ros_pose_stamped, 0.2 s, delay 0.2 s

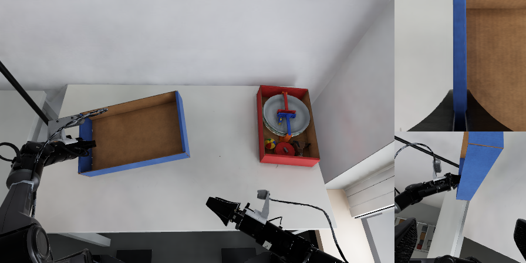R 146 -66 204, 51 85 -12, 23 -27 -94, 93. L 342 336 115, 54 -15 -82, 12 -96 26, 9. Camera -3 1 850, 48 -3 -87, 1 -100 3
right_pose: {position: {x: 0.1463, y: -0.0665, z: 0.2038}, orientation: {x: -0.744, y: 0.072, z: -0.282, w: 0.601}}
right_gripper: {position: 0.0929}
left_pose: {position: {x: 0.3417, y: 0.3361, z: 0.1153}, orientation: {x: 0.951, y: 0.092, z: 0.276, w: 0.107}}
left_gripper: {position: 0.0086}

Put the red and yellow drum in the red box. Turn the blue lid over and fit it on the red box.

right_pose: {position: {x: 0.1416, y: -0.0565, z: 0.2152}, orientation: {x: -0.724, y: 0.063, z: -0.276, w: 0.630}}
right_gripper: {position: 0.0935}
left_pose: {position: {x: 0.3509, y: 0.3339, z: 0.1214}, orientation: {x: 0.942, y: 0.111, z: 0.293, w: 0.124}}
left_gripper: {position: 0.0000}
